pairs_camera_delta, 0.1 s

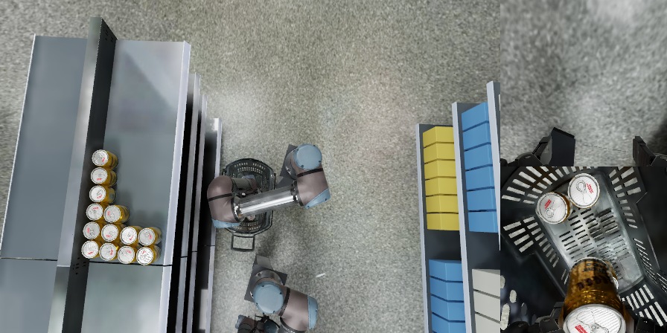R -8 206 2176, 22 -19 96, -84 -53 8, 65. L 38 929 2093, -10 -26 96, -97 22 -4, 88. Camera 1300, 0 -16 -99

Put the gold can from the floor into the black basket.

R: position x=+2 y=+16 z=+111 grip=-40 | L: position x=+0 y=+0 z=+0
